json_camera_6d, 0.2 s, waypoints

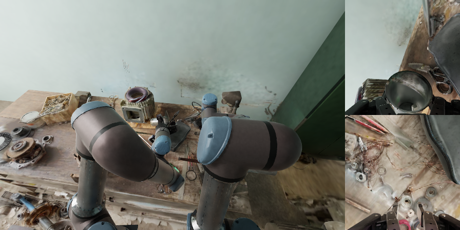R 211 119 1036, 8 65 76, -53 -62 58, 37. L -67 42 1002, -9 -32 94, 27 90 34, 66. Camera 905, 0 -68 -73
{"right": {"position": [0.211, 0.119, 1.036], "rotation": [-0.845, 0.447, -0.293, -0.529, -0.619, 0.580], "gripper": 0.037}, "left": {"position": [-0.067, 0.042, 1.002], "rotation": [0.960, -0.280, -0.009, 0.267, 0.903, 0.336], "gripper": 0.066}}

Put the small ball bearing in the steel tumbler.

{"right": {"position": [0.214, 0.140, 1.059], "rotation": [-0.845, 0.446, -0.293, -0.528, -0.619, 0.581], "gripper": 0.037}, "left": {"position": [-0.067, 0.042, 1.002], "rotation": [0.960, -0.280, -0.009, 0.267, 0.903, 0.335], "gripper": 0.026}}
